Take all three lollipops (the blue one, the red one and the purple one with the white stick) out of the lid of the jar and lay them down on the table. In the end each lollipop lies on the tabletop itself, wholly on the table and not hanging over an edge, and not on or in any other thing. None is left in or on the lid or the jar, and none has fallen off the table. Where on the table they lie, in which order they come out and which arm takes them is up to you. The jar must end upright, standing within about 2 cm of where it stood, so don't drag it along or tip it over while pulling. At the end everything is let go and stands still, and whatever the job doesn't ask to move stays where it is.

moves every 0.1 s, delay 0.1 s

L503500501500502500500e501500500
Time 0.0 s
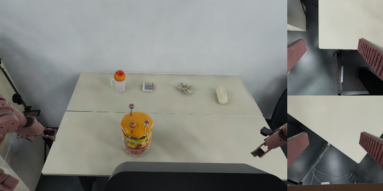C543 R624679363500596528578483560081e654649316 L401676369500595530600499503082e378651319

R502500501 L513502502500506498500e503502500
R502500501 L525503506501512496500e506503500
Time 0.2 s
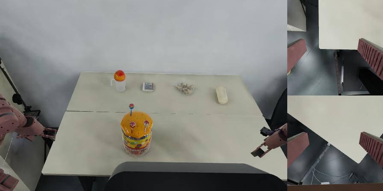C543 R624679363500596528578483560081e654649316 L403676369502595531600498499082e378651319

L536503508502517495500e508504500
L545502509503521494500e510505501
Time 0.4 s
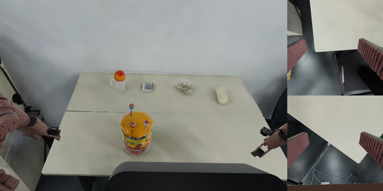C543 R624679363500596528578483560081e654649316 L410677372510594532599494487082e379651319

L553501509504524493500e512505501
L560499509506526491500e514506500
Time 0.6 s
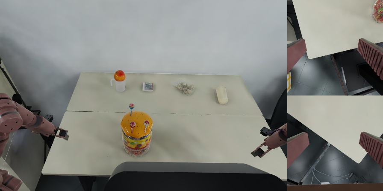C543 R624679363500596528578483560081e654649316 L425677375524592532593489464082e382653319

L564495508508528490500e515506500
L566491506509528490500e516506501
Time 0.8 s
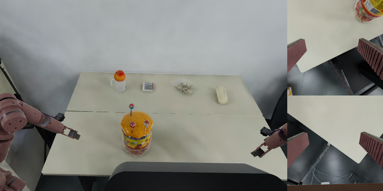C543 R624679363500596528578483560081e654649316 L438675377537587532582486444082e385654319

L567487504511527489500e516505501
L565483502512526489500e516505500
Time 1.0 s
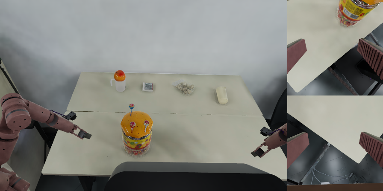C543 R624679363500596528578483560081e654649316 L449673378547582531571485431082e388655319

L561481501513524489500e516505500
L557479500513521489500e515505499
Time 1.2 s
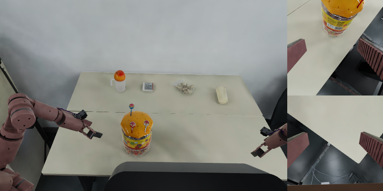C543 R624679363500596528578483560081e654649316 L462669378559575529556488418082e391656319

L549479498512517490500e513504499
L542479498512514491500e511503499
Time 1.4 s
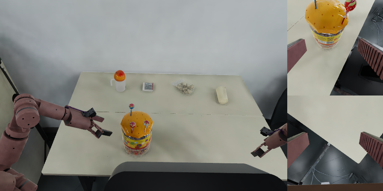C543 R624679363500596528578483560081e654649316 L473664379569567528544492410082e393657319

L534482498510512492500e510503499
L524487497507509494500e508502500
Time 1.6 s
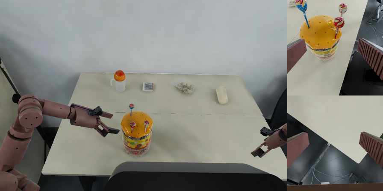C543 R624679363500596528578483560081e654649316 L480660378575561526535498406082e395657319

L514492497503505497500e505501500
L506497498e503500501
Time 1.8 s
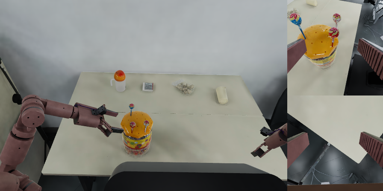C543 R624679363500596528578483560081e654649316 L483659378577558525531499405082e396657319

L503499498
L502500498
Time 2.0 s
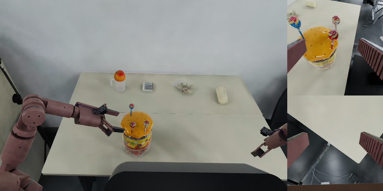C543 R624679363500596528578483560081e654649316 L483658378578558525531500405082e397657319

L502500498
L502500498
L502500498
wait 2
L504503500502500496465
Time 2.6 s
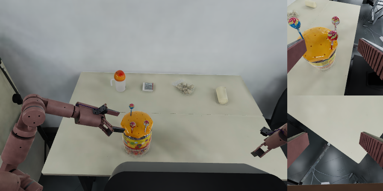C543 R624679363500596528578483560081e654649316 L484658378579556525531500405077e397658318

L508506502503500491465
L509509502502499490474
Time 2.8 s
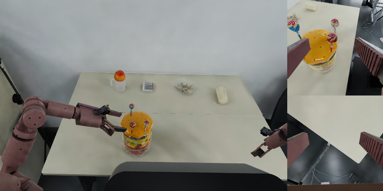C543 R624679363500596528578483560081e654649316 L486659379581552526530501405054e397660315

L509508502502499490493
L509508502503500490500
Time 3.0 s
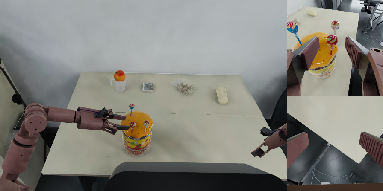C543 R624679363500596528578483560081e654649316 L488660379586543528531501405046e398664309

L508508502503500490500
L509508502502500490500
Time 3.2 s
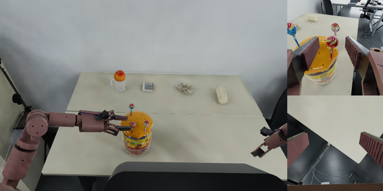C543 R624679363500596528578483560081e654649316 L490661380588537529531501405046e399666305

L509508502502500490500
L509508502503499490500
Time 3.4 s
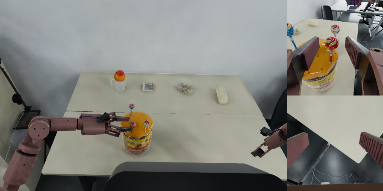C543 R624679363500596528578483560081e654649316 L492663380591530529530501405046e400668301

L509508502502499490500
L507507502500500494494
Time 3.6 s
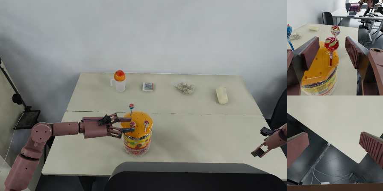C543 R624679363500596528578483560081e654649316 L494664381593522530531501405046e401669298

L505506502500500498494
L503503501500500500467
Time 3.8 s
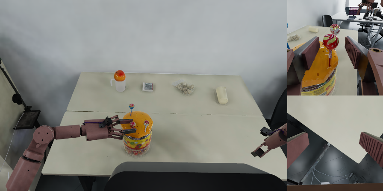C543 R624679363500596528578483560081e654649316 L495666381593521531531500405041e402670297

L501501500500500500471
L500500500500500500481
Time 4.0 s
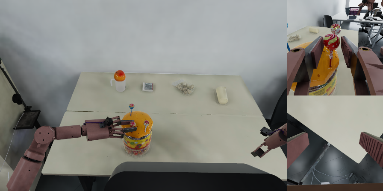C543 R624679363500596528578483560081e654649316 L495666381593521531531500405026e402670296

L500500500500500500487
L500500500500500500487
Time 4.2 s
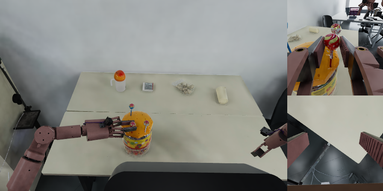C543 R624679363500596528578483560081e654649316 L495666381593521531531500405026e402670297

L500500500500500500487
L500494500
L500488500
L501485500
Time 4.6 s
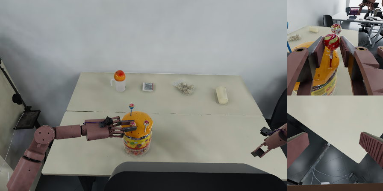C543 R624679363500596528578483560081e654649316 L495664381593521530531499405026e402670297

L501485500
L500486500
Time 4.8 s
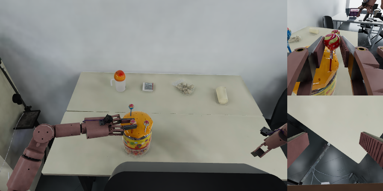C543 R624679363500596528578483560081e654649316 L495661381593521531532499405026e402669298

L500486500
L499490500498500507490
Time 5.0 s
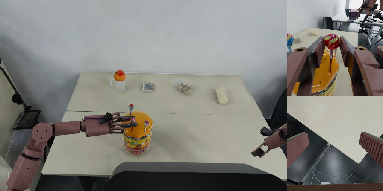C543 R624679363500596528578483560081e654649316 L495658381593521531532500405026e402669300

L498494500496500513490
L497492500497500515490
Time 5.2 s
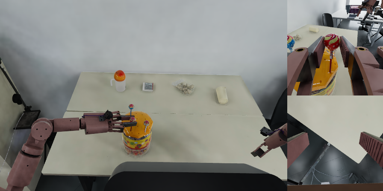C543 R624679363500596528578483560081e654649316 L494657381590531530532499405026e402667305

L495492499496500515490
L493491498496501514490
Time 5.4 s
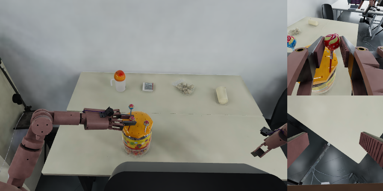C543 R624679363500596528578483560081e654649316 L493656381586543528532498405026e402663312

L492491498497501514490
L491491499498500512490
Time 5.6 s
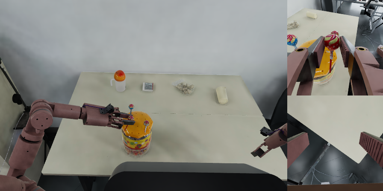C543 R624679363500596528578483560081e654649316 L492655380581552526531499405026e402658319

L492491498498500511490
L495495499499500506490
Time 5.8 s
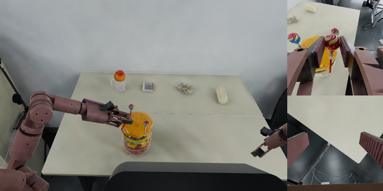C543 R624679363500596528578483560081e654649316 L490653379577559525532499405026e402654324

L499497501
hold
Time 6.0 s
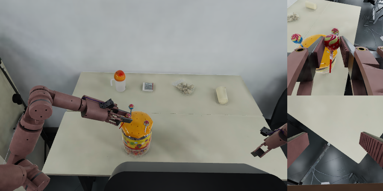C543 R624679363500596528579483560081e654649316 L490652379576560525532500405026e403652326

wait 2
L492516505499500504490e496499500
L469557515496499515490e483500498
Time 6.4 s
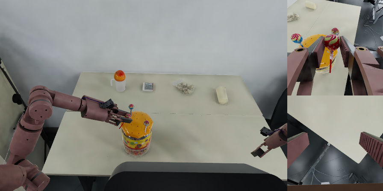C543 R624679363500596528579483560081e654649316 L486659382572564525532501405026e400652326

L435602520492498526490e469500495
L403627515490499533490e460500491
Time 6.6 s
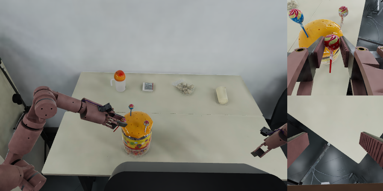C543 R624679363500596528579483560081e654649316 L476675385562575522532502405026e395652325

L384625502488500534490e460498489
L388600490488500529490e466497490
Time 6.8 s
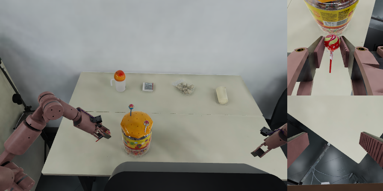C543 R624679363500596528579483560081e654649316 L451703386540590515531502405026e387652323

L423560488491500519490e478497494
L469522494496500507490e492498498
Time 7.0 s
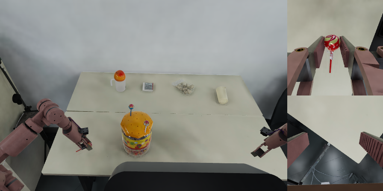C543 R624679363500596528579483560081e654649316 L432717383525596508531500405026e383652321

L495503499
hold
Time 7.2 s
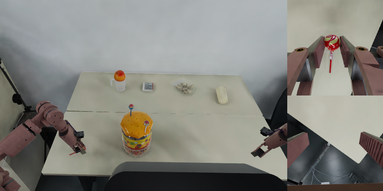C543 R624679363500596528579483560081e654649316 L431718383524597508531500405026e382651321

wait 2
L499505500498500507490
L499510500496500513490
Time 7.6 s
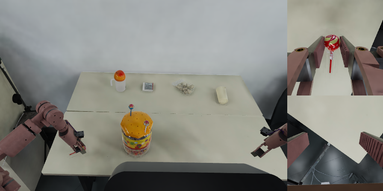C543 R624679363500596528579483560081e654649316 L431719383520598507531500405026e384651323

L501511501496500514490
L501511501496500513490
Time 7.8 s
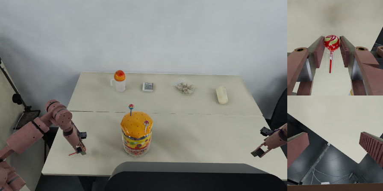C543 R624679363500596528579483560081e654649316 L431722383510599503531500405026e388649326

L501511500496500513490
L501510500496500514490
